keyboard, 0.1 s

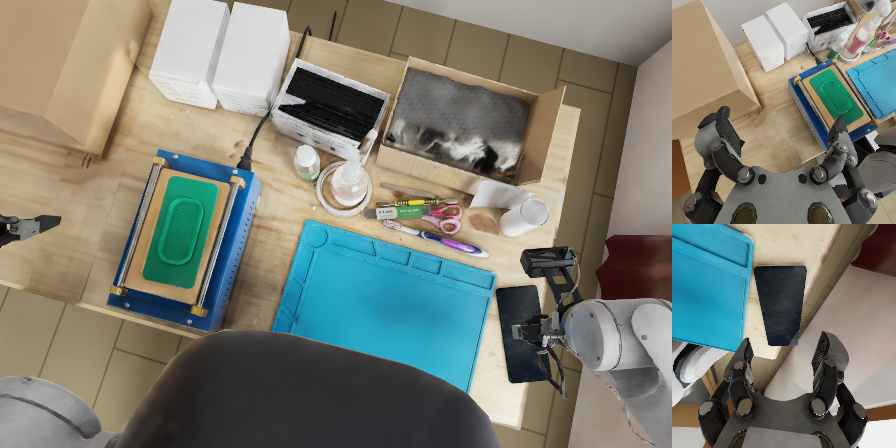R 331 835 -19, 0 100 0, 100 0 9, 85. L -408 652 171, 51 60 62, 76 2 -65, 121. Camera 913, 0 98 18, 100 0 0

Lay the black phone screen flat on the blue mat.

R> a1 f4 s1 x1
